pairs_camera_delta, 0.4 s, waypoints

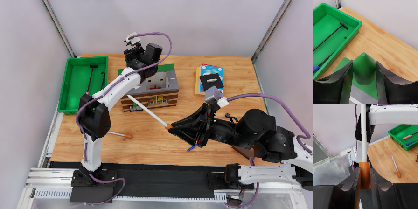R 48 63 550, -96 -25 15, 28 -64 71, 16. L -126 -218 936, -59 -54 60, 79 -54 29, 31. Camera 960, 0 -51 -86

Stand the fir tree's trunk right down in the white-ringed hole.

R: position x=+0 y=+0 z=+1 rotation rx=-0.2 ry=+0.2 rz=-0.1 grip=-16 | L: position x=-2 y=+4 z=+5 rotation rx=-0.7 ry=-1.0 rz=+0.3 grip=-31
